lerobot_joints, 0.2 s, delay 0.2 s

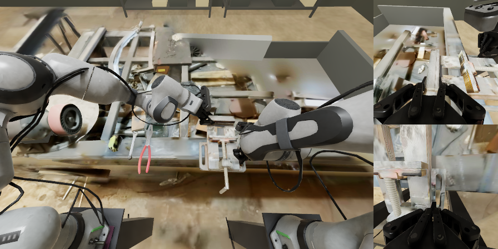R joints 41 1 -14 -163 26 154 1, 280 -236 37, -18 11 -98, 1 -99 -11, 1. L joints 15 62 -54 -113 31 172 44, 492 -110 64, 0 -68 -73, -100 -2 2, 37. Camera 66 2 715, 51 2 -86, 2 -100 -1
{"right_j1.pos": 40.9, "right_j2.pos": 0.6, "right_j3.pos": -13.5, "right_j4.pos": -162.7, "right_j5.pos": 25.7, "right_j6.pos": 154.4, "right_j7.pos": 1.3, "right_grip.pos": 1, "left_j1.pos": 15.1, "left_j2.pos": 61.8, "left_j3.pos": -54.1, "left_j4.pos": -113.3, "left_j5.pos": 30.5, "left_j6.pos": 172.0, "left_j7.pos": 44.3, "left_grip.pos": 42}

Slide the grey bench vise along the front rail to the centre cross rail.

{"right_j1.pos": 44.6, "right_j2.pos": 4.7, "right_j3.pos": -9.9, "right_j4.pos": -157.5, "right_j5.pos": 30.5, "right_j6.pos": 153.9, "right_j7.pos": 4.7, "right_grip.pos": 1, "left_j1.pos": 22.4, "left_j2.pos": 59.7, "left_j3.pos": -55.2, "left_j4.pos": -119.8, "left_j5.pos": 31.6, "left_j6.pos": 172.5, "left_j7.pos": 46.6, "left_grip.pos": 0}
